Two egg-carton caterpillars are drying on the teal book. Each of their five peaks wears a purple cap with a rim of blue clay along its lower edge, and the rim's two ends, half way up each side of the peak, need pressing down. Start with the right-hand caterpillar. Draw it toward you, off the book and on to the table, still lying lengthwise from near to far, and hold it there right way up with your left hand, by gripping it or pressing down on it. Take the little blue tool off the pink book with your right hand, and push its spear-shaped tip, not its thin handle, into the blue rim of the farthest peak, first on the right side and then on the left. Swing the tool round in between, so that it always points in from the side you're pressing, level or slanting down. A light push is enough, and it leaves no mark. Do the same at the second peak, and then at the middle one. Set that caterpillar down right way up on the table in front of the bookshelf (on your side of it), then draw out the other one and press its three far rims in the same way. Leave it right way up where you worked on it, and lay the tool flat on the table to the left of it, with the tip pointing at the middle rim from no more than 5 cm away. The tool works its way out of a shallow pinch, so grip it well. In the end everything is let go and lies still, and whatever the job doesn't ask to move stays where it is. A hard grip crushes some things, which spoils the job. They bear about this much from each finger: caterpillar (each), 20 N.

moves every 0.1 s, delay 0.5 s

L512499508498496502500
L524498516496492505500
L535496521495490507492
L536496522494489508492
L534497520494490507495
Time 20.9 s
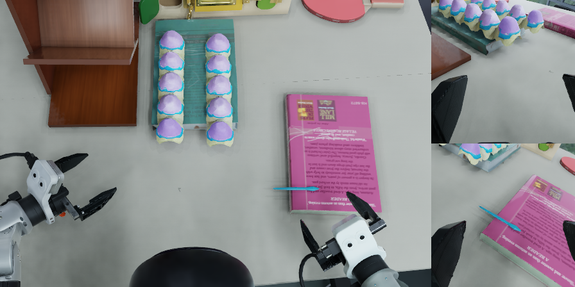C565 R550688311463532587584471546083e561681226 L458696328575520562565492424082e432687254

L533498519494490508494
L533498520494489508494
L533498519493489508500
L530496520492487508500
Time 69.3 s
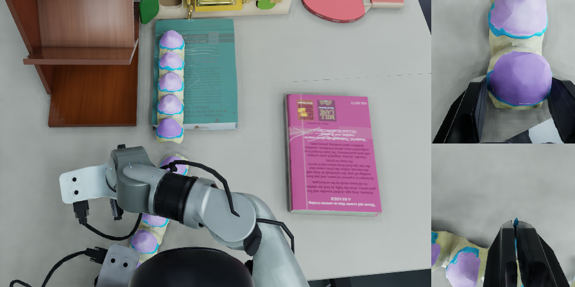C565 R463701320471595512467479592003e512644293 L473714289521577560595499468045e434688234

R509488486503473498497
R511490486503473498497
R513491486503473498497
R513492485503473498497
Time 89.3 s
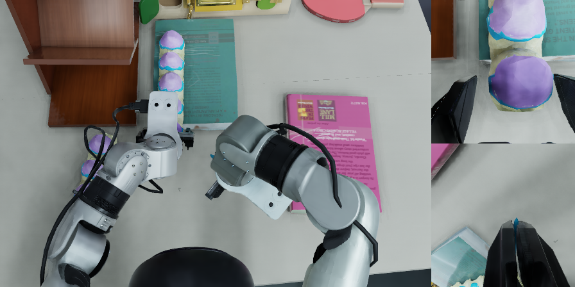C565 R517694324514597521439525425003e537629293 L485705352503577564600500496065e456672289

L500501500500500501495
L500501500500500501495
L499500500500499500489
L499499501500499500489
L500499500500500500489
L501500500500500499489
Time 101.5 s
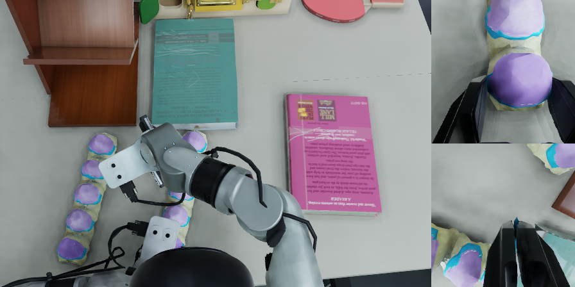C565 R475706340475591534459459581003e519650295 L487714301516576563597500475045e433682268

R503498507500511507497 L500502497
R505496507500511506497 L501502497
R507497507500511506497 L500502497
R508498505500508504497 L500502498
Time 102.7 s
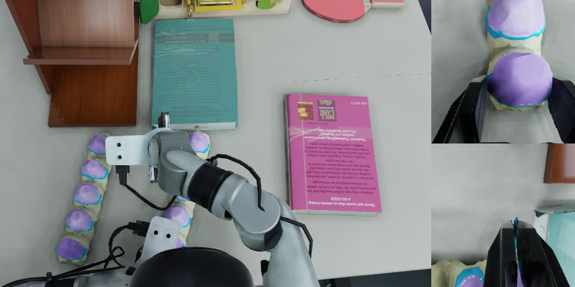C565 R477707345473586543492453588003e518654295 L488714301517576563596500473045e433682268

R503501501 L499502497
R503501501 L499502497
R503500501 L499502498
R502500501 L499502498
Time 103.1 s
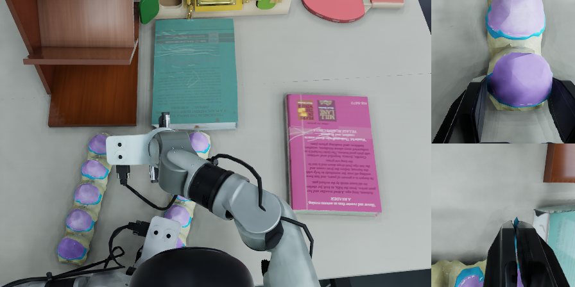C565 R477707345473586543492453588003e519654295 L488714301517576563596500473045e433682268

R502501501 L499502498
R502501501 L499502497
R496499496500495498497 L499502497
R490498491500489496497 L499502498
R487493487500483493497 L499502498
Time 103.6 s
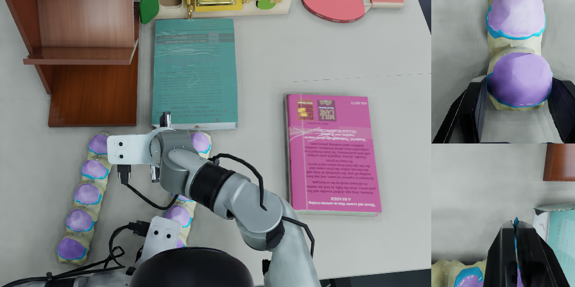C565 R477707345473586543492454588003e519653295 L488714301517576563596500473045e433682268

R484486486500478493497 L499502498
R488481486500475493497 L499502498
R495481486500474493497 L499502497
R500481486500474492497 L499502498
R500481485500474492497 L499502498
R501481485500474492497 L499502498
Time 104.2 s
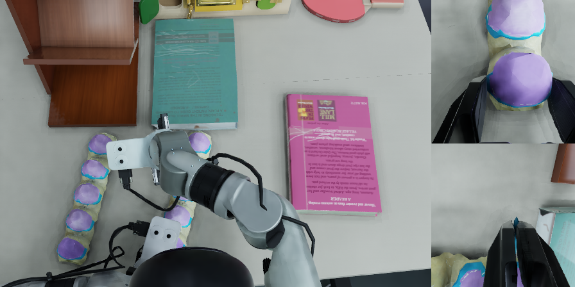C565 R477706342475588539478455587003e520651295 L488714301517576563596500473045e433682268

R503481485500474493497 L499502497
R505482485501473493497 L499502498
R506482485501473492497 L499502498
R506484485501473492497 L499502498
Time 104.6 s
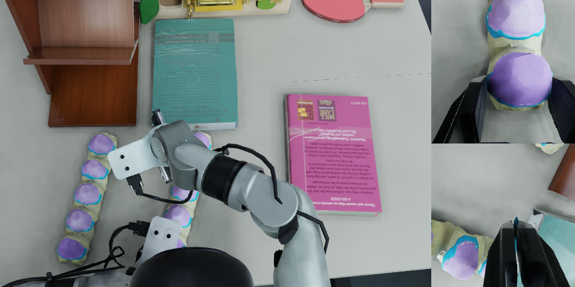C565 R480700340475591533452459578003e525645296 L488714301517576563596500473045e433682268

R507485485500474491497 L499502498
R510487486501475491497 L499502498
R510489485501474491497 L499502497
R511493485501474491497 L499502498
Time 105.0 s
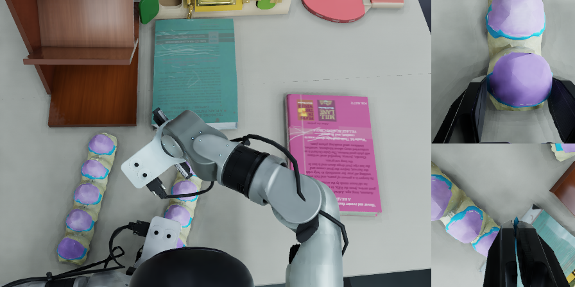C565 R485694337476593527430464562003e531640296 L488714301517576563596500473045e433682268

R511495485501474491497 L499502498
R512497485501475491497 L499502498
R512499486501475490497 L499502498
R512502486501475490497 L499502498
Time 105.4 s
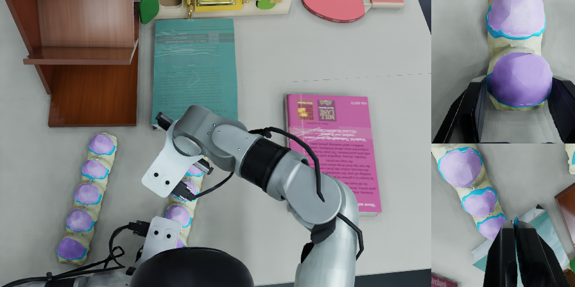C565 R491690334480595522413472541003e535636295 L488714301517576563596500473045e433682268

R513504486501475490497 L499502498
R513507487501476490497 L499502498
R512509487501475490497 L499502497
R512512487501476490497 L499502498
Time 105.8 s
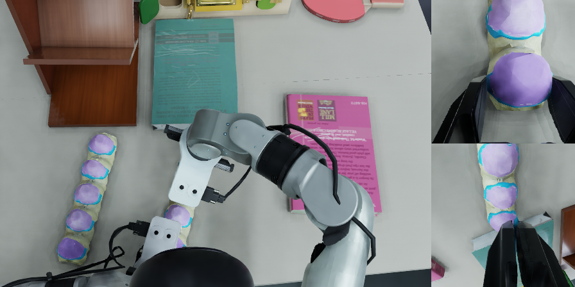C565 R497690330485597518403482517003e539635294 L488714301517576563596500473045e433682268

R514514488501476490497 L499502498
R513517488501476489497 L499502498
R512518489501476489497 L499502497
R512519489500477488497 L499502497
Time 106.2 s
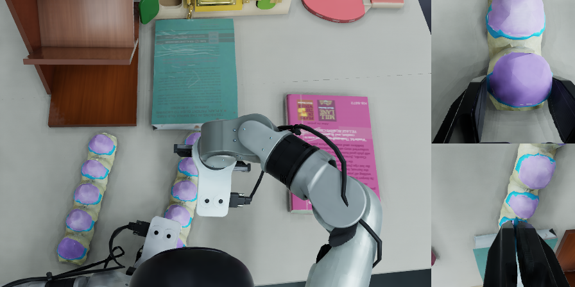C565 R503693327493598517401494491003e541634294 L488714301517576562596500473045e433682268

R511519490500477488497 L499502498
R511519492500477488497 L499502498
R510518493500476488497 L499502498
R507517497500477487497 L499502498
